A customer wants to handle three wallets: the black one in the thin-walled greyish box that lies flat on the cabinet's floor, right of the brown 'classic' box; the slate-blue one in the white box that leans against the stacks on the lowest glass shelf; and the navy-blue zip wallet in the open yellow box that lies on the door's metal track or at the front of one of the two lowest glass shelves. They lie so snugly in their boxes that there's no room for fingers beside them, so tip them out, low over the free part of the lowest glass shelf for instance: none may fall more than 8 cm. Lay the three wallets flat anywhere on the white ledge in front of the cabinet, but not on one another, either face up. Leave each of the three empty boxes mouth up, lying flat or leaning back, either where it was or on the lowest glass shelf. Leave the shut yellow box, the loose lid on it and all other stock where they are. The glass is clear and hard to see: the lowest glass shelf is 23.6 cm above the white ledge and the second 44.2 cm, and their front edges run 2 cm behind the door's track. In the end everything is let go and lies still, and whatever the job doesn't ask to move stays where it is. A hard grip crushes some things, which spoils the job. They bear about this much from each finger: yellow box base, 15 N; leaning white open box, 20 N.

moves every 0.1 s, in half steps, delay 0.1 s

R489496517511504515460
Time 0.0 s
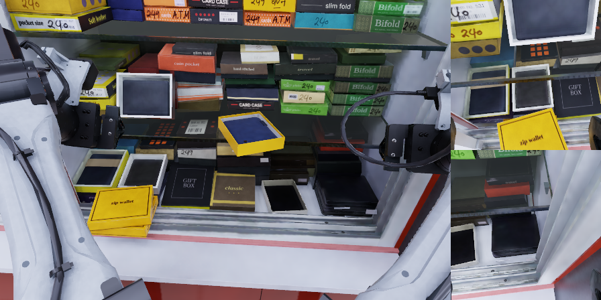C533 R577560352513553584599495488098 L438559367506553585599503490098

R478494535521506529460
R460498546528508545480
R452496548533512554500
R442492547535512564500
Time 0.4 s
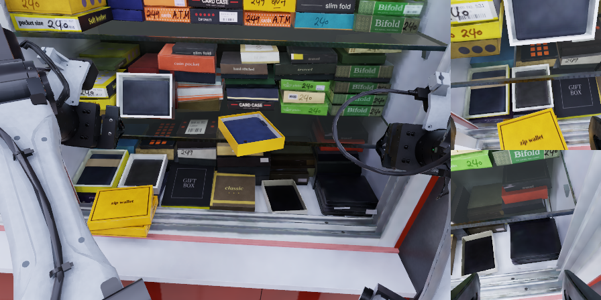C533 R571562357503549587599510491059 L438559367506553585599503490098

R437486549539514570500
R436480547538514578500
R434474545538514584500
R438466539535518594500
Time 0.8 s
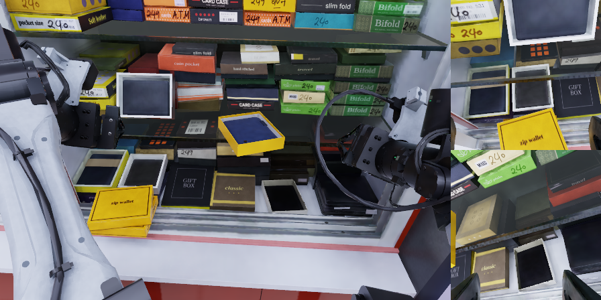C533 R556566363484537592590543499059 L438559367506553585599503490098

R436462535535518600500
R439460527531520606500
R443458523527520609500
R449460513520522611500
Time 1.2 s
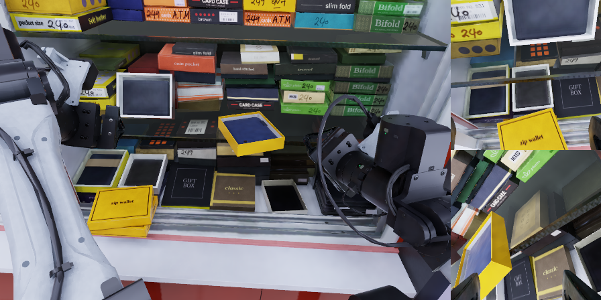C533 R539569367470519593563577505059 L438559367506553585599503490098

R454462508514522611500
R458474500507520602500
R464484498501520594500
R472500497496518572500
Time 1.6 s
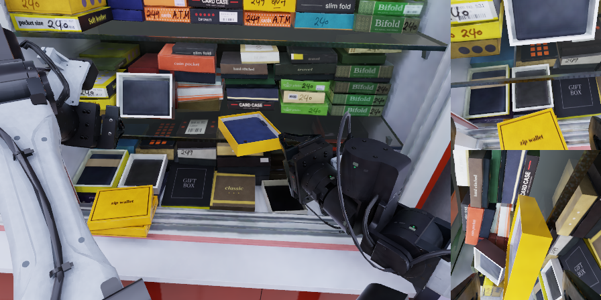C533 R525570366465504594523597504059 L438559367506553585599503490098

R478510495494514550500
R488506495495508530500
R492502496497500514500
R500498498500500508500
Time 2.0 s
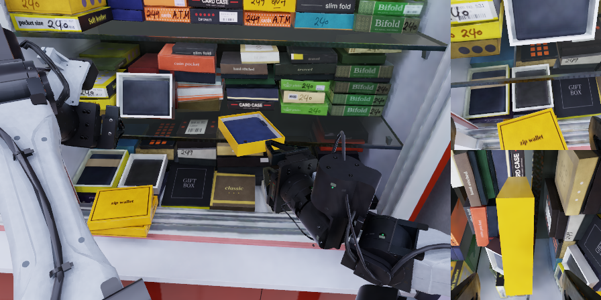C533 R519572365466502594502600499059 L438559367506553585599503490098

hold
hold
hold
R498496502502498502500
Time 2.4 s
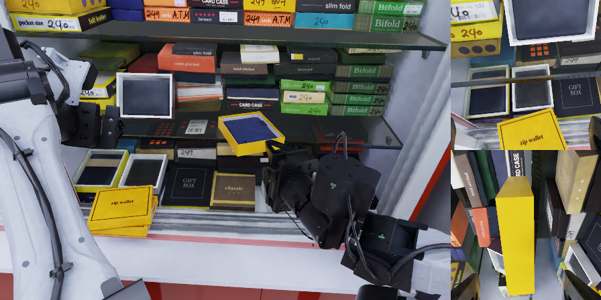C533 R519572365466501594501600499059 L438559367506553585599503490098

R498492504504496502500
R494488510506496502500
R489486517506494502500
R483488523506494502495
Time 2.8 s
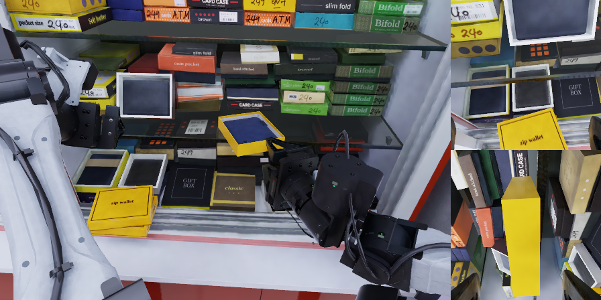C533 R519571366465500594499600500059 L438559367506553585599503490098

R481486527506494502495
R485490527504498500495
R491494528502500496495
R495488518502500498495
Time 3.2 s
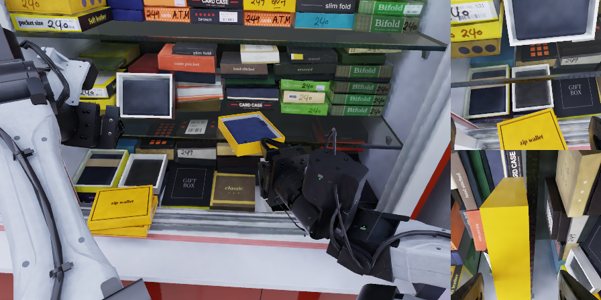C533 R517574370465502594501600498052 L438559367506553585599503491098

R496478508504500500495
R494474502506498502495
R496472502506498502495
R498474502506500502495
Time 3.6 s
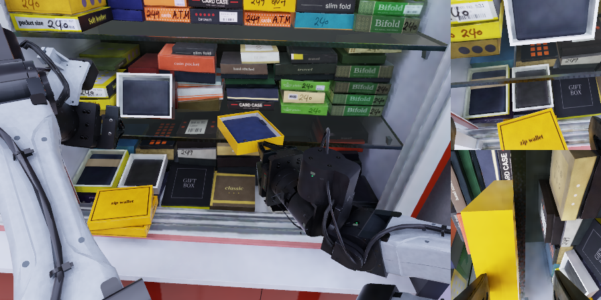C533 R517576372466504594503600497045 L438559367506553585599503491098

R498474502506500502495
R498480500506500500495
R500488502504500500495
R500496500502500500495
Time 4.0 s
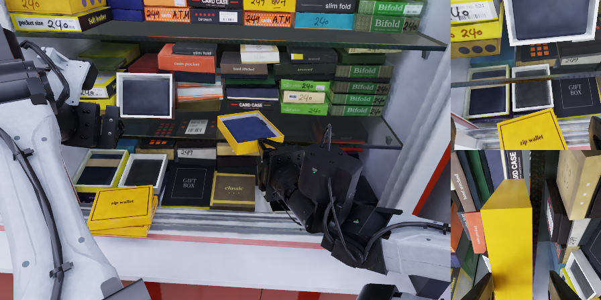C533 R516573372466502594502600499038 L438559367506553585599503491098

R500498500500500500495
R498498500500500500495
R500500500500500500495
R502502500500500498495
